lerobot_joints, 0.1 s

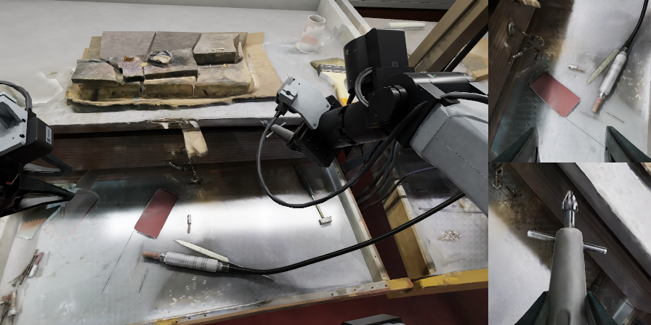R joints -1 78 69 -49 -15 -46, 343 -197 260, 52 24 -82, 69 -69 23, 24. L joints 14 95 83 -82 44 94, 302 186 263, 13 -69 -71, -98 -20 1, 45. Camera 57 -2 622, 55 -20 -81, -20 -97 10
{"right_j1.pos": -1.4, "right_j2.pos": 77.9, "right_j3.pos": 69.0, "right_j4.pos": -49.2, "right_j5.pos": -14.7, "right_j6.pos": -46.3, "right_grip.pos": 24, "left_j1.pos": 14.4, "left_j2.pos": 94.7, "left_j3.pos": 83.3, "left_j4.pos": -82.0, "left_j5.pos": 44.2, "left_j6.pos": 93.9, "left_grip.pos": 46}

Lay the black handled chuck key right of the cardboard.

{"right_j1.pos": -5.0, "right_j2.pos": 85.5, "right_j3.pos": 81.7, "right_j4.pos": -53.2, "right_j5.pos": -9.6, "right_j6.pos": -38.7, "right_grip.pos": 0, "left_j1.pos": 14.4, "left_j2.pos": 94.7, "left_j3.pos": 83.3, "left_j4.pos": -82.0, "left_j5.pos": 44.2, "left_j6.pos": 93.9, "left_grip.pos": 46}
